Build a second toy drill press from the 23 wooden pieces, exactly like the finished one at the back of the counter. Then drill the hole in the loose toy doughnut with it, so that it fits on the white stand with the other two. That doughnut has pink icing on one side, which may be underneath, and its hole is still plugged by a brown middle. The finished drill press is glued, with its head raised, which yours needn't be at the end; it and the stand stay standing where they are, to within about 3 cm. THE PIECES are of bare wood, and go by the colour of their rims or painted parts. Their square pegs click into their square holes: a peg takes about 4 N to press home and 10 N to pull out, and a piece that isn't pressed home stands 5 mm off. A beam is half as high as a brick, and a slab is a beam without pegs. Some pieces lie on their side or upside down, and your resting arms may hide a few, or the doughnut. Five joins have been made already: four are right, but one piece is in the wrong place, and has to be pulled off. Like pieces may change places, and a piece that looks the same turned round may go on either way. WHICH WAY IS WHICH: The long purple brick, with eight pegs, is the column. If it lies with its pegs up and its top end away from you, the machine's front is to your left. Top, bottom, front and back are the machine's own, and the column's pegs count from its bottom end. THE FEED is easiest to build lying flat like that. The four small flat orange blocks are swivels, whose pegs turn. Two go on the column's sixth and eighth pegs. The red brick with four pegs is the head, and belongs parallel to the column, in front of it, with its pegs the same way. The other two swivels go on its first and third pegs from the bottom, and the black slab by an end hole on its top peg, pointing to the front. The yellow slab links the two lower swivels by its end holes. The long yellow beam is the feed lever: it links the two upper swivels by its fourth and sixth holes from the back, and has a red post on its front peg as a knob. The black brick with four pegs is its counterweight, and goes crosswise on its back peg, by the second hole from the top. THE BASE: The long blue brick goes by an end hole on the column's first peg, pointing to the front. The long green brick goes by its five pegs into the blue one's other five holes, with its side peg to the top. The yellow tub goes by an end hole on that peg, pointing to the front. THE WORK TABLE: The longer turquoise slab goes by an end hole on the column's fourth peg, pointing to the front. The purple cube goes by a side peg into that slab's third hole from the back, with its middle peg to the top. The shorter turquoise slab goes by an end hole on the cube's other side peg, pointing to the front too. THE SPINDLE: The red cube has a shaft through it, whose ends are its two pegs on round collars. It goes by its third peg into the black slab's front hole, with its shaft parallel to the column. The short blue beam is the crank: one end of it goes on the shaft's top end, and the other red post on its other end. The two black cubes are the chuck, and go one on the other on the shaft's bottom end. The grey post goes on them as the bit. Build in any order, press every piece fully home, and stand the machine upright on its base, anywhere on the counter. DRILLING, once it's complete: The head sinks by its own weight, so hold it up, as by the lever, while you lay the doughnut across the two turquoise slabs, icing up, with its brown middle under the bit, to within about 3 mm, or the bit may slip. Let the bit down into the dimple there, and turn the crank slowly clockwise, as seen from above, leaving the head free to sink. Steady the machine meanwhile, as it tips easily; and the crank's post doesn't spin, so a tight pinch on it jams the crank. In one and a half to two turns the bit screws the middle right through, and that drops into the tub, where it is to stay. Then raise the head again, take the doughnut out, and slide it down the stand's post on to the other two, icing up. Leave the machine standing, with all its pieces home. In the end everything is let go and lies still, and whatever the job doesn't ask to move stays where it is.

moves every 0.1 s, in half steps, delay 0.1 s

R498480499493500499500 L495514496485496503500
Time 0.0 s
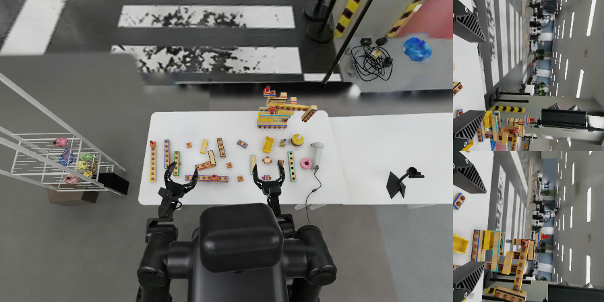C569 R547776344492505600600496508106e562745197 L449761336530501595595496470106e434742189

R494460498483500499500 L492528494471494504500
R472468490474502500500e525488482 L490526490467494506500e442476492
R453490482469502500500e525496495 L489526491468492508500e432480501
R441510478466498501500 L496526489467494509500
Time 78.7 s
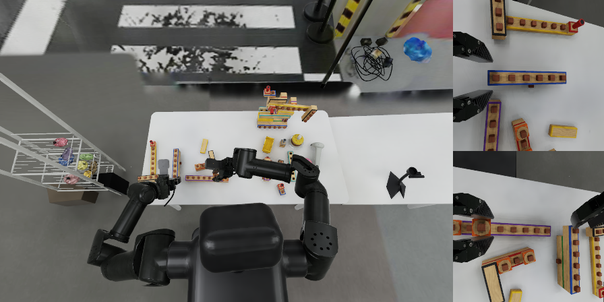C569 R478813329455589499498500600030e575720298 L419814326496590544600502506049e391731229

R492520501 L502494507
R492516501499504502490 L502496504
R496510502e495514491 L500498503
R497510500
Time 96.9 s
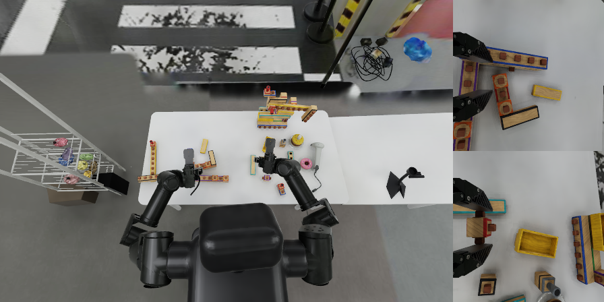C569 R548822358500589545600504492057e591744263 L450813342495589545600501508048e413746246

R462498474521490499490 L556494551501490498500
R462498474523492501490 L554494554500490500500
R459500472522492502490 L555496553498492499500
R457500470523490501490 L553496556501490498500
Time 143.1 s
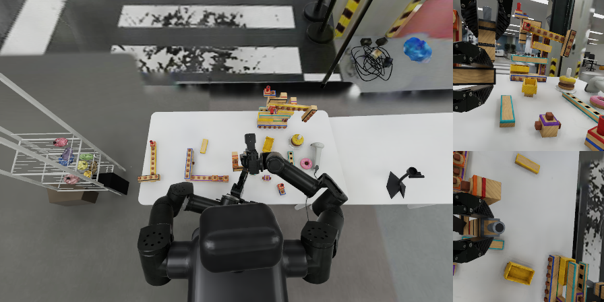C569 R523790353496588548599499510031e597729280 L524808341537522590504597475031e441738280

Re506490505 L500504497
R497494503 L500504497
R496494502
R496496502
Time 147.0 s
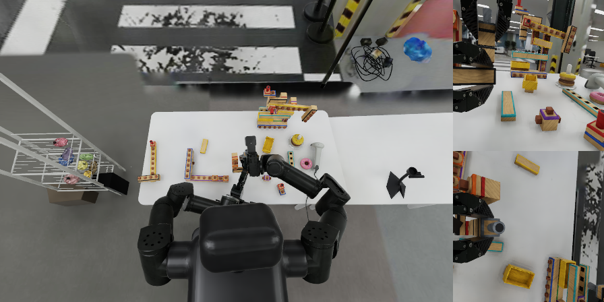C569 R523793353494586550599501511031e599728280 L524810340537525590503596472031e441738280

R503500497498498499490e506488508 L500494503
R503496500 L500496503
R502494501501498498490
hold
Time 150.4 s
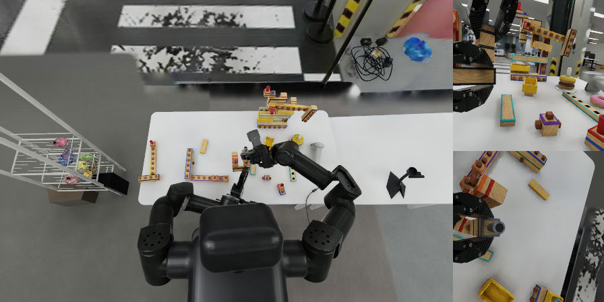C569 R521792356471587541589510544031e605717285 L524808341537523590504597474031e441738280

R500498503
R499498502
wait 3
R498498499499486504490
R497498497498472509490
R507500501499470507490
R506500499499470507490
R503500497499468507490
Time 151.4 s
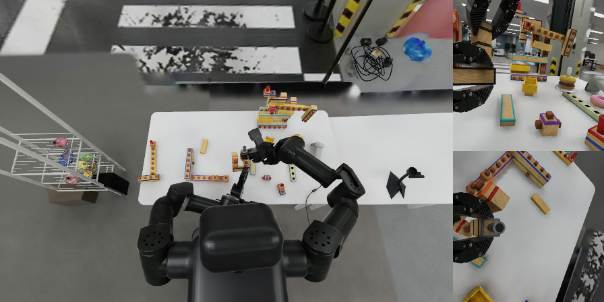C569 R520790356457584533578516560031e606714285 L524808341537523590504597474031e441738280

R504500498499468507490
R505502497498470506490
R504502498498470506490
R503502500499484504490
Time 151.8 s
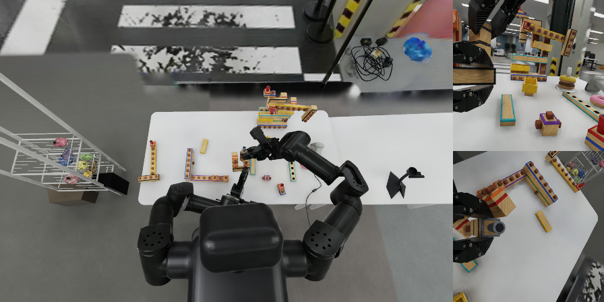C569 R519790355445581521560521577031e608710287 L524808341537523590504597474031e441738280

R504504501
R503504497
R503504497
R503504497
hold
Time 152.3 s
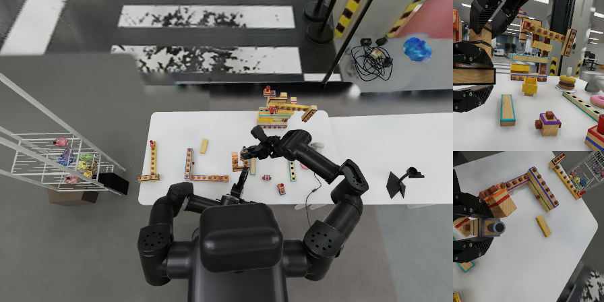C569 R519790355444581518557521580031e608709287 L524808341537523590504597474031e441738280

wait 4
R508488496500496500490
R517478495500492500490
R518484497500492500490
R514494496500494500490
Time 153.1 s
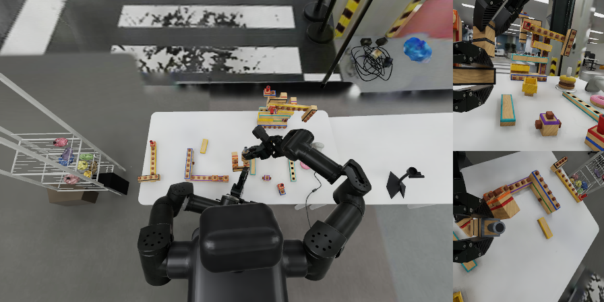C569 R522788354443580516554522581031e609708287 L524808341537523590504597474031e441738280

R507500495
R503504497
R500510497
R500512497
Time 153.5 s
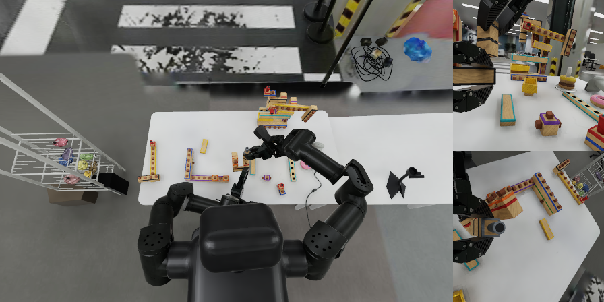C569 R523788353443580515553522582031e610707286 L524808341537523590504597474031e441738280

R500508497
hold
hold
hold
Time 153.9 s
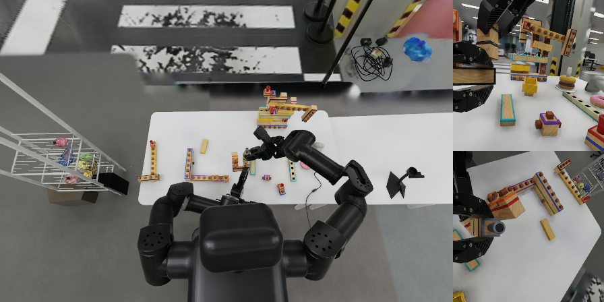C569 R523790353443581515552522582031e610707286 L524808341537523590504597474031e441738280

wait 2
R498502499
R500504497502500501490
R500506497
R501506496
R501504498
R501504498
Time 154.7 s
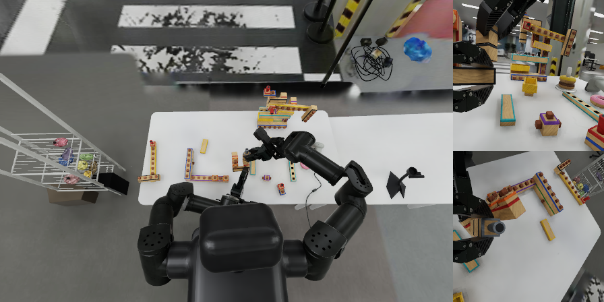C569 R523791352442580515552522582031e610708286 L524808341537523590504597474031e441738280

R501504498
R501504498
hold
R503504500
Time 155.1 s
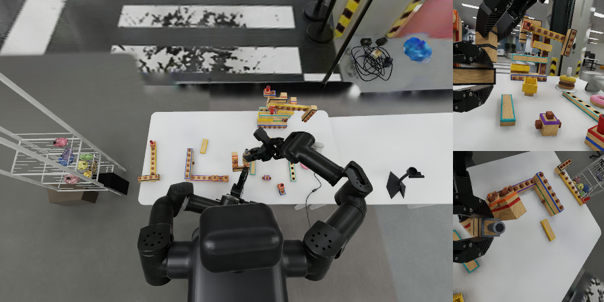C569 R523791352442580515552522582031e610708286 L524808341537523590504597474031e441738280

hold
R500504500
R500504500
R501506498
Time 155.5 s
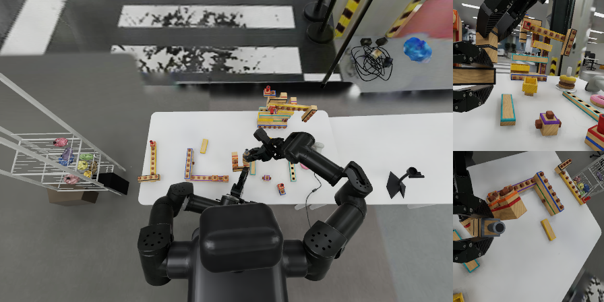C569 R523792352442580515552522582031e610708285 L524808341537523590504596474031e441738280

hold
hold
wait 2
R501506498
R501512496
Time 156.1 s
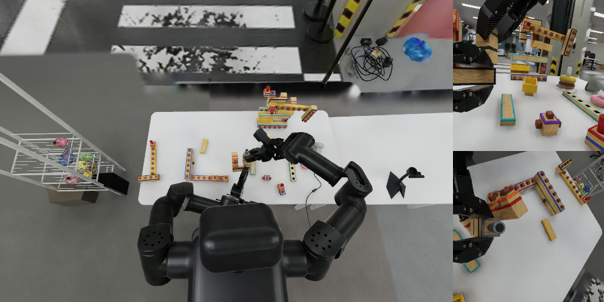C569 R523792352442580515552522582031e610709285 L524808341537523590504596474031e441738280

R502514494
R503516493498500499490
R502514491 L502496501
R505514491496500499490 L502496501
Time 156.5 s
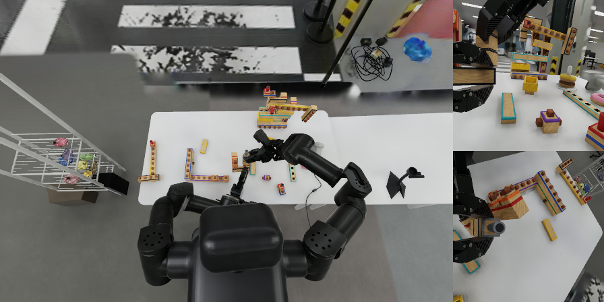C569 R523794351442580516552522582031e610709285 L523809340537524590503596473031e441738280

R506516489 L502496501
R504516488 L500496503
R503514490 L500496503
R503512490 L502496504
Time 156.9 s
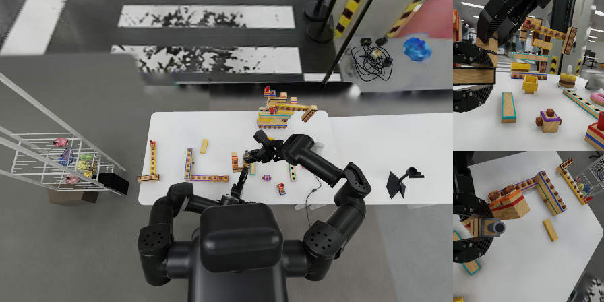C569 R523795351441580515552523582031e610710285 L523809340537524590503596473031e441738280

R503512490 L502496504
R503512490 L502496501
R504502495 L502496501
R503492503500498497490 L502496501
R502488507503498497490
R498486509503500500490
R499492504 L500504497
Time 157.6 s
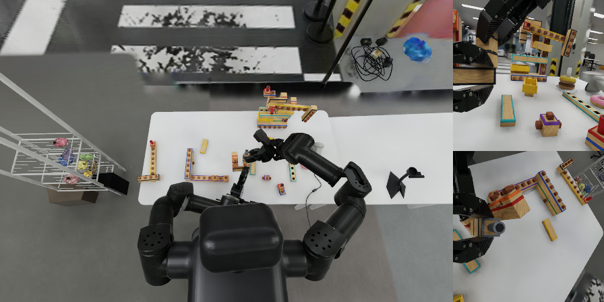C569 R523794352442580515552522583031e610709285 L524808341537522590504597474031e441738280

R500494503 L500506497
R500496503 L500506497
R499496504 L500504497
R497496503 L498504499
R499496502 L498504499
R499496502 L498504499
R500496503 L498504499
R499496502
R499496502
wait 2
R500500500502500501514
R498502499
R498502499501516496500
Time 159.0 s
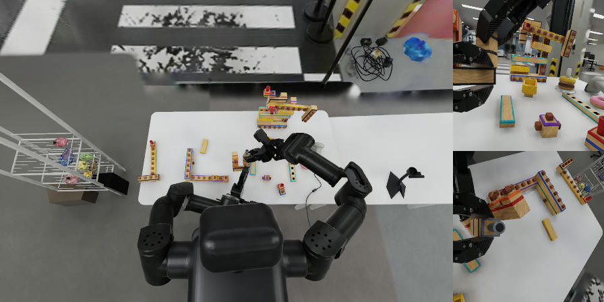C569 R523793352442580516552521583034e610709285 L524808341537523590504596474031e441738280

R502508494499532489495
R500508487499534489491
R499508489499534489492
R499510489498534490500 Le494510488
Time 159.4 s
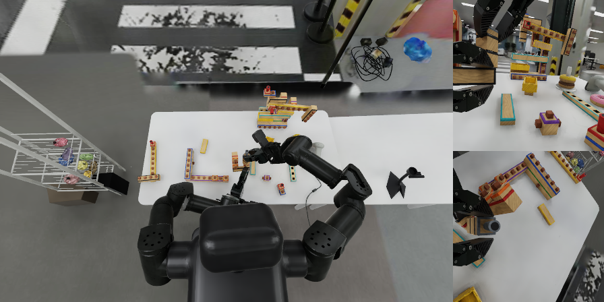C569 R523792353452583529570516569036e610712283 L524809341537523590504596474031e441738280

R499510489499534492500 Le493510487
R499510489500536490500 L496504499
R498510490499536489500
R496508492498536490500
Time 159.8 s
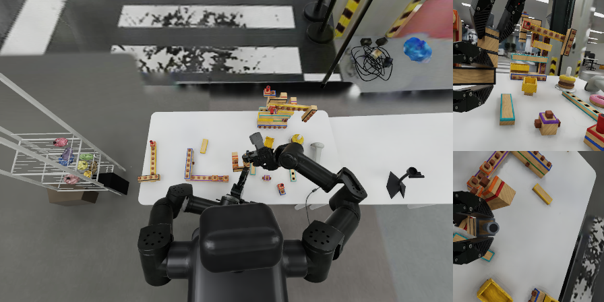C569 R523792353469586541588509547033e608717282 L524809340537523590504596474031e440739279

R496508492499536492500e470544489
R498510490500534490500e466546488
R494512488499534492500
R496510489499536492500 Le494510488
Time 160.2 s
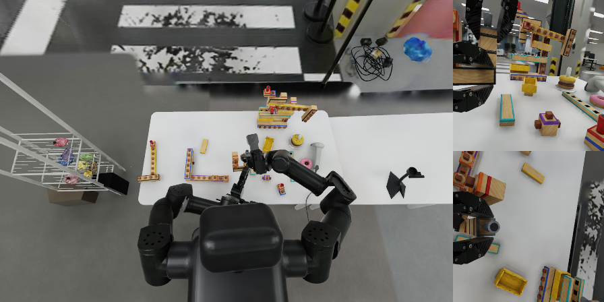C569 R524792354487587548598502522033e602725281 L524808341537523590504596474031e440739279

R496510489498536490500 Le494510485
R492510488497520495500
R495510491
R502510494498500499506 L503496500
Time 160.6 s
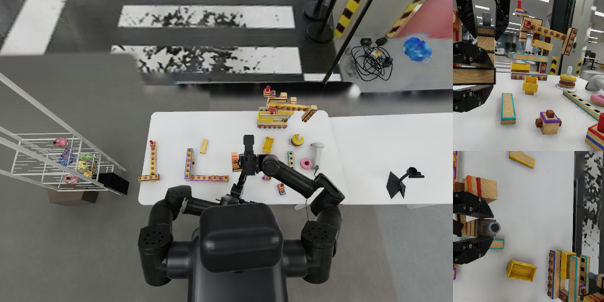C569 R523792353501587550600498502033e595730280 L524809341537523590504596473031e439740277

R502510494498498499507 L503496500
R501510493498498499505
R501508493
R499508494
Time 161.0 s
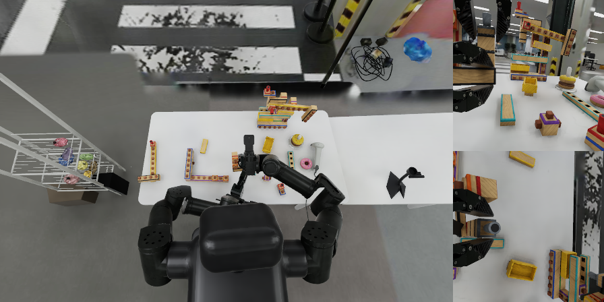C569 R523792353501587549600498502038e595730280 L524808341537523590504596474031e439740277

R499506494
R500504497
R499484489
R499466479
